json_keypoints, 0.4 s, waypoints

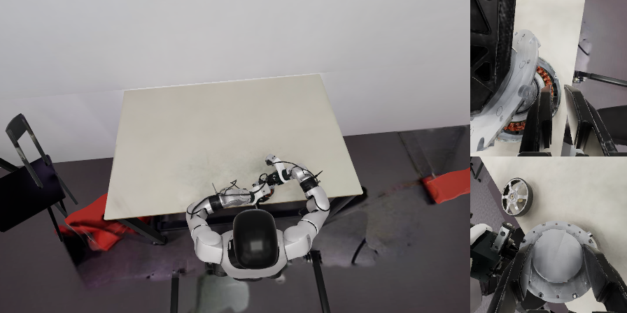R 309 -89 72, 4 75 -66, 67 -51 -53, 57. L 247 -95 41, 20 -73 -66, -96 -26 1, 14. Camera -123 45 1114, 48 0 -88, -5 -100 -2
{"right": {"points": [304.0, -179.1, 151.9, 282.7, -69.8, 92.8, 334.5, -109.1, 51.6]}, "left": {"points": [223.1, -7.6, 120.0, 230.4, -99.5, 41.4, 262.8, -90.6, 41.2]}}

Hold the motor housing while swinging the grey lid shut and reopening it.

{"right": {"points": [279.6, -178.4, 143.3, 276.7, -73.1, 78.4, 322.7, -103.5, 54.8]}, "left": {"points": [222.5, -8.4, 112.9, 228.5, -100.6, 34.5, 261.2, -92.0, 34.1]}}
